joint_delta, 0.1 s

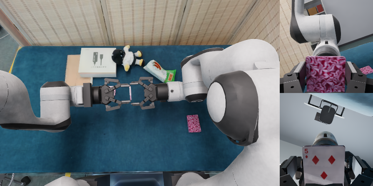R joints -5 24 3 -141 87 91 -49, 407 -10 163, 0 100 -1, -94 0 -34, 78. L joints 33 17 -31 -146 -84 97 136, 392 11 205, 0 -100 0, -94 0 -34, 53. Camera 114 -30 875, 38 -2 -92, -6 -100 0

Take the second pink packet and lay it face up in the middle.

R502500498500500500500499 L500500500499500500500490
